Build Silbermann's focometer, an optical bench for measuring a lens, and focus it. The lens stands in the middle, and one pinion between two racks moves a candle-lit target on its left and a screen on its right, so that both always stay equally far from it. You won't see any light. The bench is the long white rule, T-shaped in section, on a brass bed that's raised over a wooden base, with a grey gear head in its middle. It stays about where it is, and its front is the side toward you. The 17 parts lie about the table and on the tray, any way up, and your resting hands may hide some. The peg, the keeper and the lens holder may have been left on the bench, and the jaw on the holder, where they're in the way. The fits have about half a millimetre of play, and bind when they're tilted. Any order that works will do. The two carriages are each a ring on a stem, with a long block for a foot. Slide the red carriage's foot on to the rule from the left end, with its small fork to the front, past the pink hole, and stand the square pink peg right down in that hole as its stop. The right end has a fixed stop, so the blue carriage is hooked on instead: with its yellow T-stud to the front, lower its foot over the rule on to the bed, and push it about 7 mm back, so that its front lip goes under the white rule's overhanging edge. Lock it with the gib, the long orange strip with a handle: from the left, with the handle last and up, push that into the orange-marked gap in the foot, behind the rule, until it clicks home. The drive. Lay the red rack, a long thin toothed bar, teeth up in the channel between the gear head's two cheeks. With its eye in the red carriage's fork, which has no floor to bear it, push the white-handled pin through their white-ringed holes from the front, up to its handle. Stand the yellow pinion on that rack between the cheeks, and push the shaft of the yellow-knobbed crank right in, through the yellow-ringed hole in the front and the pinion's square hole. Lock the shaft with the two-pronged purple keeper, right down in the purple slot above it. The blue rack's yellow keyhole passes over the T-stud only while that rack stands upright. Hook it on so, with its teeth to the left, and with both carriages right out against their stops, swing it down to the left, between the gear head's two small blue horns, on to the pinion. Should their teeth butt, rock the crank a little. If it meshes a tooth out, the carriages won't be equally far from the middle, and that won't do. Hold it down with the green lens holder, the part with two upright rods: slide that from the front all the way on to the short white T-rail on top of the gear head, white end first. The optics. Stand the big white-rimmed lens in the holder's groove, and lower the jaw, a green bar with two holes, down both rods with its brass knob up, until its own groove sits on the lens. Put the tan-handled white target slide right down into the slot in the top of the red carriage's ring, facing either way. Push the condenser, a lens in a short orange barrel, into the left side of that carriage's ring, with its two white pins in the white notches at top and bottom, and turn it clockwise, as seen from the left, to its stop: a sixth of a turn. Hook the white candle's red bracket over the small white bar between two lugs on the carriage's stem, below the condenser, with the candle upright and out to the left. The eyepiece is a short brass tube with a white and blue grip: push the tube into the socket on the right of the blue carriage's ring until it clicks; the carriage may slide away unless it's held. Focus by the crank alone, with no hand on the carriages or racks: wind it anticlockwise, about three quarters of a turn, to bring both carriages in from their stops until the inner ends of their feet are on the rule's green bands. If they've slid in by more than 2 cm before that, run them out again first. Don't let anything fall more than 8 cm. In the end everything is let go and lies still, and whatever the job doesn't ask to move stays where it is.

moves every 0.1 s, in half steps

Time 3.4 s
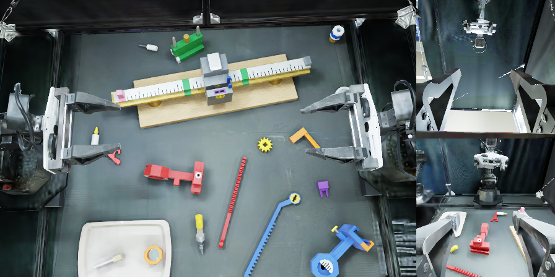C575 R537641293400499494494500600066 L458640295600495507493506600065

R480480509498502504500 L505494522506494500488
R459458518498504508500 L512490547514488501488
R457450520498504508500 L513484553516486499493
R449442519497502510500 L513482559520486501482
R443438519497502512500 L513484559524488503483
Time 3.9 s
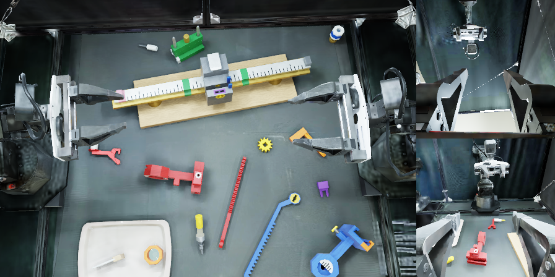C575 R529636297400496497496502600066 L459641304599497515485498599042

R439438521497502512500 L513488565524486503491
R437440523495500512500 L509494569524486507488
R433444525495498510500 L506500570519488511489
R430444529495498512500 L502504576519488513494
R428450530495494510500 L496516574517490515500
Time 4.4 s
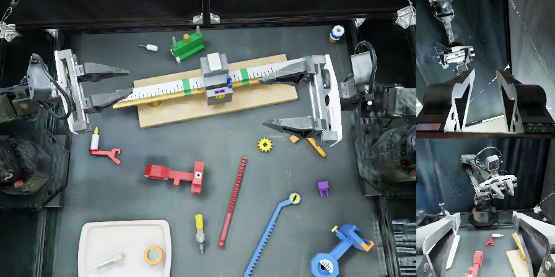C575 R515627302400491496496506600066 L460643319597503524477482595026

R426458532496492508500 L493526568515492517500
R428460534498494506500 L489530564511492519500
R430470536498492506500 L483540553507494518500
R432478537496490504500 L476550543503496518500
R434482541494490502500 L472558539499496518500
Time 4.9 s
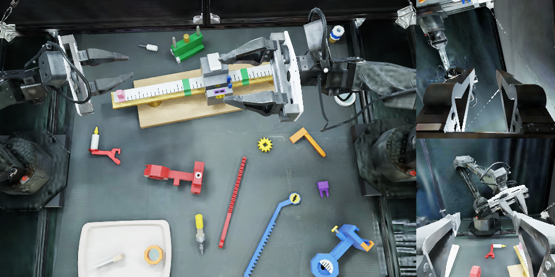C575 R499625311401491491490510599066 L456654331594516529476472593026

R457480528498494502500 L481544525497496512500
R458488530498494500500 L477546521495498512500
R452496536494490500500 L471554517493500514500
R448502547494490498500 L463564524491496516500
R451508554494490496500 L459566518489498515500
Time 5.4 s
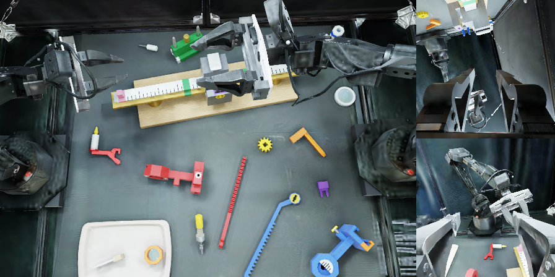C575 R488629319401495485485516597066 L450666336591528530478473594026

R455514554494490494500 L457566510487498515500
R457518554492490492500 L455564510487498513500
R463520554492490492500 L454564502483500511500
R469524555493492490500 L452562494479500511500
R473526555493492490500 L452560490479500511500
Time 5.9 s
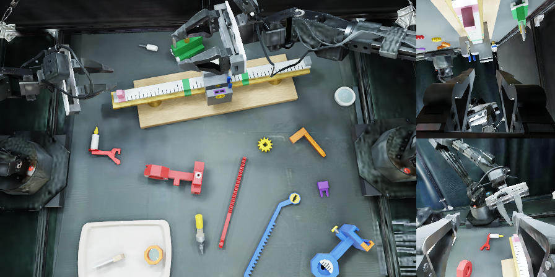C575 R479640332403505478480526594066 L440681336588541525480482596026

R479526553493492490500 L457552488480500509500
R483528553495492490500 L463546484480500507500
R487528555495494490500 L465542482480500505500
R491528554493494488500 L473532485484500503500
R495530556493496488500 L481522489488498501500
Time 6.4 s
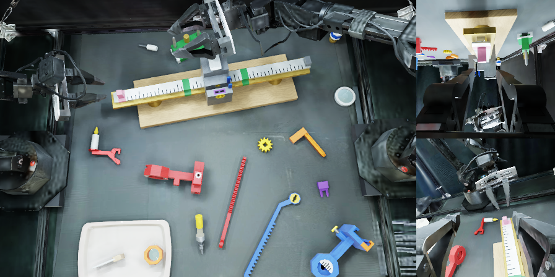C575 R476654344405516472480537591066 L432690333586548518482495598026

R497526552495496488500 L486514491492498500500
R498508536498498494500 L492508492
R499498528498498496500 L496504496
R499498524498498498500 L498500498
R501496524498498498500
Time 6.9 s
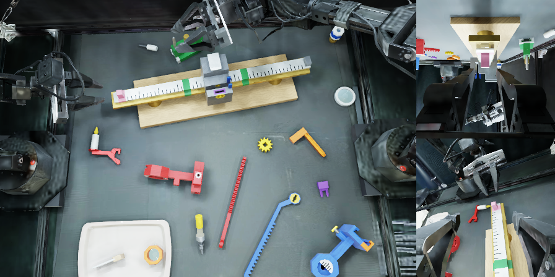C575 R476663351408524469482544588066 L431692332585549517482498598026

R501492524498500498500
R501484522
R499480516502500502500
R497478512502500502500
R497476514502500502500
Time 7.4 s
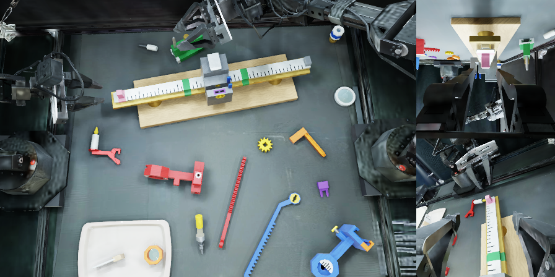C575 R477668354409528468483547587066 L431692332585549517481498598026

R499476514500500502500
R499476514
R499474512
R500468508
R498466506504502504500
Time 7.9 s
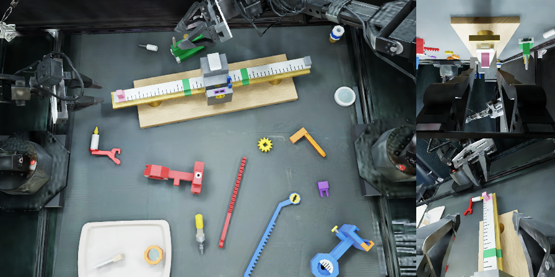C575 R477670356410529467484548586066 L431692332586549518481498598026

R496464504504502506500
R496462504504502506500
R496462502504502506500
R496462502504502506500
R496462504504502506500
R496460502504500506500
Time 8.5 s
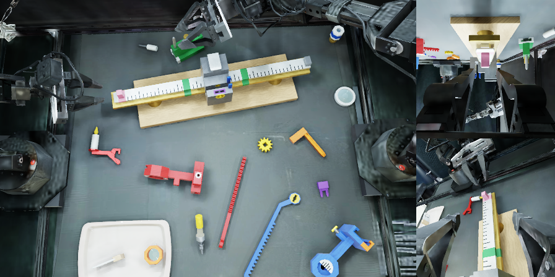C575 R477670356410529468485548586066 L431691332586549518481498598026

R496460502504500506500
R496460502504500508500
R496462502504502508500
R496462502504502508500
R498464502504502506500
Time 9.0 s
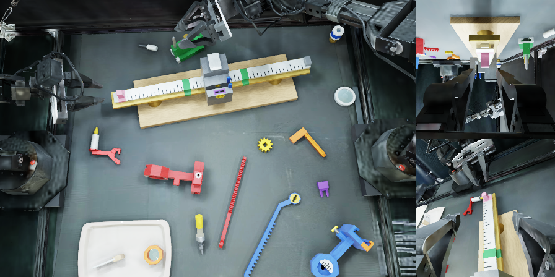C575 R477670356410529467484548586066 L431691332586549518481498598026

R498466502504500506500
R498464500504500506500
R498464502504502506500
R498464502504502506500
R498464502504502506500
R498464500504500506500
R498464500504500506500
R498464500504500506500
R496464502504502506500
R496464502504502506500
R498464504504502506500
R498464502504500506500
R498462500504500508500
R496462502504502508500 L504504500
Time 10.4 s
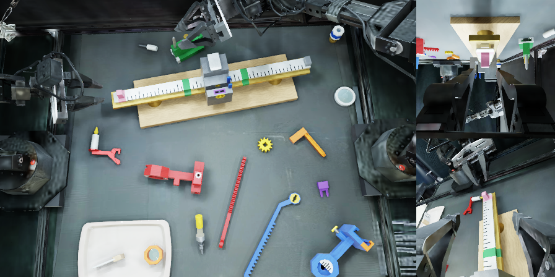C575 R477670356410529467484548586066 L431691332586549518481498598026

R496462502504502506500 L508508498500502500500
R498464502504502506500 L512512497
R498464502504502506500 L512508493
R498464500504500506500 L512508495
R498464500502500506500 L514508501
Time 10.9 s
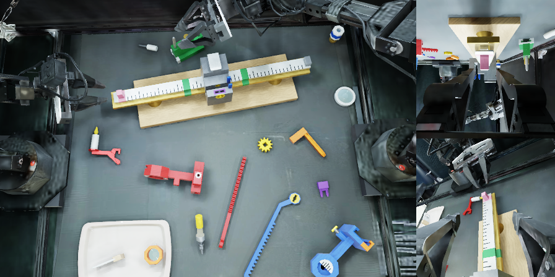C575 R477670356410529467484548586066 L433693333586549518481498598026

R498464500504500506500 L514510501500504500500
R496464502504502506500 L516508501
R496464502504502506500 L516508503
R496464502504502506500 L516506503
R496464502504500506500 L516504503
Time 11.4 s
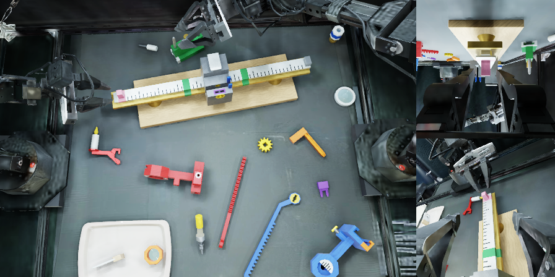C575 R477670356410529467484548586066 L435695333586549517482499598026

R498464500504500506500 L518504505
R498466502504502506500 L516504505
R498466500502502506500 L516504505
R498466502502500506500 L518504505
R498466500504500506500 L516504505
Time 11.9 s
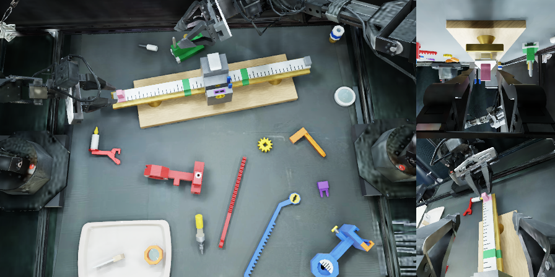C575 R477669357410529467484548586066 L438697333586549517481499598026

R498466500504500506500 L516504505
R498468500504500506500 L518504505
R498468500504500506500 L516502503
R498468500504502506500 L514500503
R498468500504502506500 L510500503
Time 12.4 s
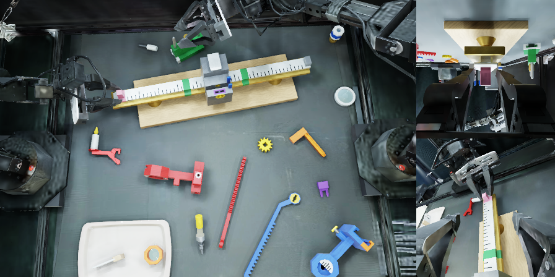C575 R477669357410529468484548586066 L440698334586549517481499598026

R498468500504500506500 L506500502500502500500
R500470498 L506496500
R500470500 L504496500
R500470500 L504496500
R500470500 L504496500
R500470500 L504498500
R500470500 L504496500
R500470500 L506496502
R498470500 L504496500
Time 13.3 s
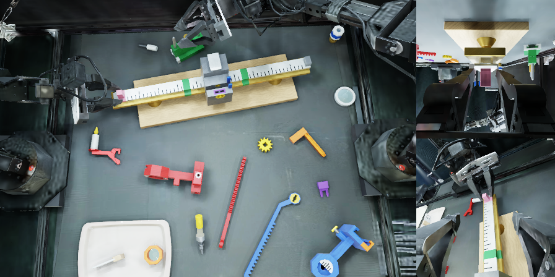C575 R477669356410528467484548586066 L440699334586549517481499598026

R500470500 L504496500
R500474500 L504496500
R500476500 L504496500
R500476500 L506496500
R500476500 L504496500
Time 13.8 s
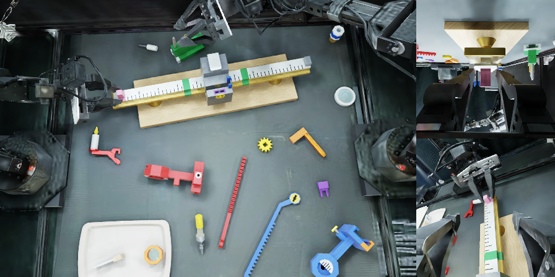C575 R477667356409528468484548586066 L440699334586549517481499598026

R500484502 L504496500
R498490502 L504496500
R498494502 L504496502
R500496502 L504496500
L504496500
L504496500
L504496500
L504496500
L504496500
L506494502
L504496500
L504496500
L504496500502502500474
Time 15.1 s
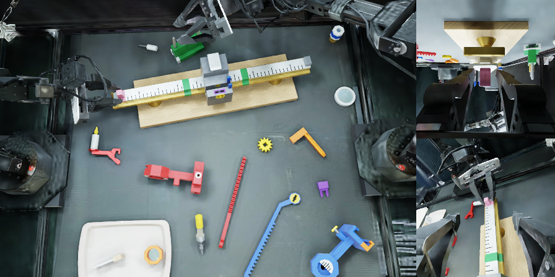C575 R477666357409527468483547587066 L440698334586549516482499598020

L504496500502502500474
L504496500502502500488
L504496502502502500488
L504496502502502500488
L504496500
L504496500
L504496500
L504496500
L504496500
L504498500
L504496500
L504496500
L504498500
L504496500
L502496500
L504496500
L504496500
L504496500
L504496500
L504496500
L504498500
L504496500
L504498500
L504496500
L504498500
L504496500
L504496500
L504496500
L504496500
L504492500
L504486500
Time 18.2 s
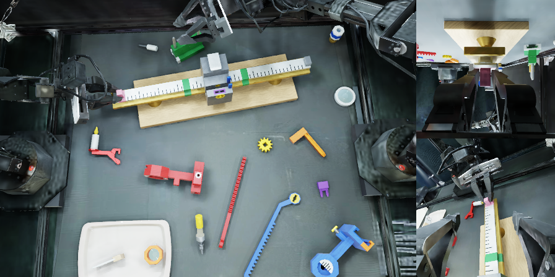C575 R477665357409527468483547587066 L440698334585549516481500598013

L504480500
L502478500
L502484500
L502484500
L502482500
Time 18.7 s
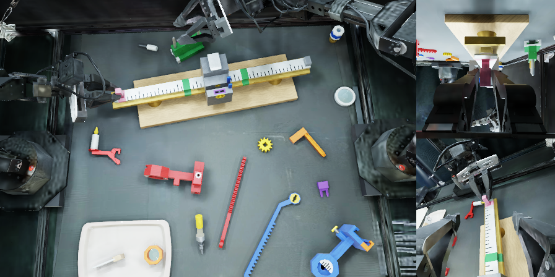C575 R477665357409527468483547587066 L440695334586549516482500598013

L502482500
L502482500
L502482502
L502484502
L504484502502500500490
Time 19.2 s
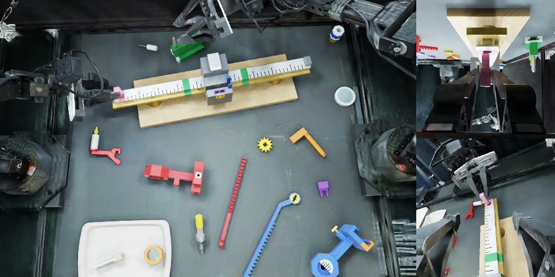C575 R477665357409527468483547587066 L440693333586549516482500598013

L502482504
L504484504
L504486504
L504490502
L504492502
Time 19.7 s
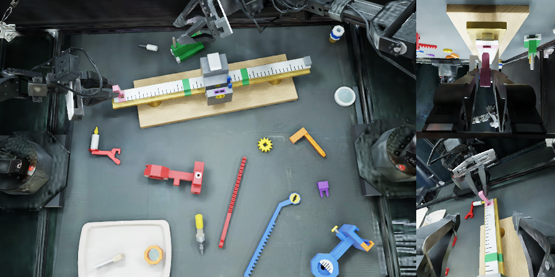C575 R477665357409527468483547587066 L440691334585550516481500598013

L504494502
L504494502
L504494502
L504494502
L504494502
L504494502
L502494504
L502496502
hold
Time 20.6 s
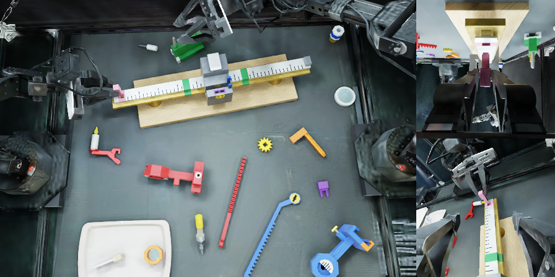C575 R477665357409527468483547587066 L440690334585549516482499598013

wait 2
L506476504
L512454507
L521438523508498500490
L526434537514494501490
L529446558520488501490
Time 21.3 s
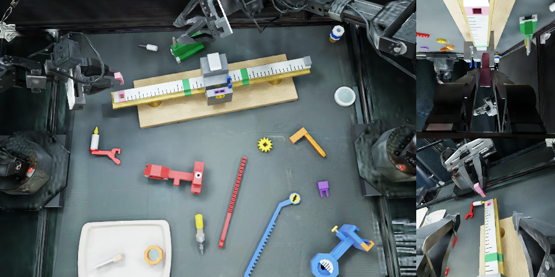C575 R477665357409527468483547587066 L444680338585548521479496598013

L531460570524482503490
L523476555518484503490
L523482557520482505490
L523480569524476507490
L517486553518480507490
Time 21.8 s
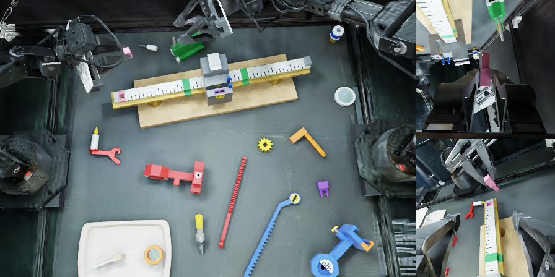C575 R477665357409527468483547587066 L450674351579546540466479592013

L518490547515478511490
L517492551515474517490
L520498545513472523490
L516504535511472529490
L511508519507478526490
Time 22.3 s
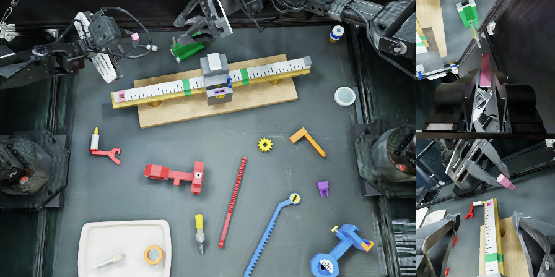C575 R477665357409527468483547587066 L453674360562552558454464581013

L506512502499486524490
L502520492493486526490
L499532474482484531490
L502538456480488537490
L501536442480494537490
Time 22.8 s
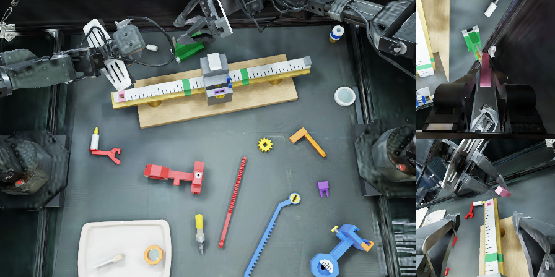C575 R477665357409527468483547587066 L454680355542569558456459580013

L499534438480498537490
L495532432478502537490
L494530428476506535490
L492524421476508533490
L490522419476510533490
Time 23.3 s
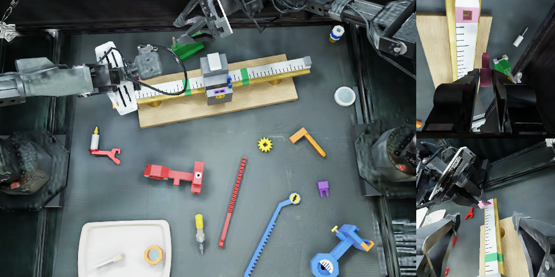C575 R477665357409527468483547587066 L452687338522588543470464588013

L493512448485508521490
L493508448485508521490
L489510439483510525490
L493506450487510519490
L497512450485510521490
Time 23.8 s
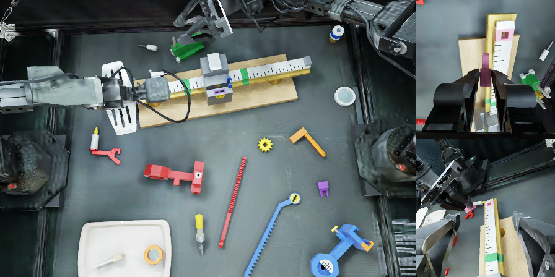C575 R477665357409527468483547587066 L450690324510595529482473594013

L497518448481510527490
L501532448478510533490
L507540450478508535490
L508548456478506537490
L510552458480506537490
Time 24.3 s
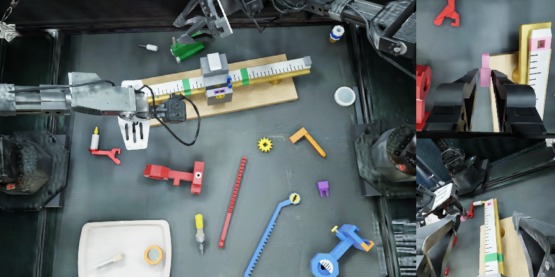C575 R477665357409527468483547587066 L451698313486598512492486599013

L508554460480504537490
L506550462480504535490
L503530476487504523490
L501528484491504516490
L501530486493504514490
